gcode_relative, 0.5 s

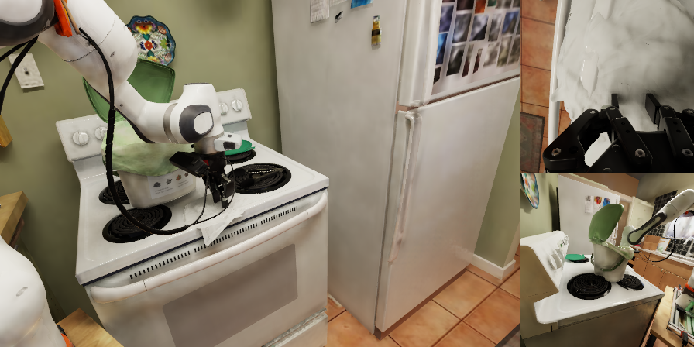R 524 83 6, 1 0 -100, 22 97 0, 39. Camera 7 -463 432, 73 54 -43, 56 -82 -10

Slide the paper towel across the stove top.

G91 G1 X0.8 Y1.1 Z0.1 A0.0 B0.0 C0.0 S39.9
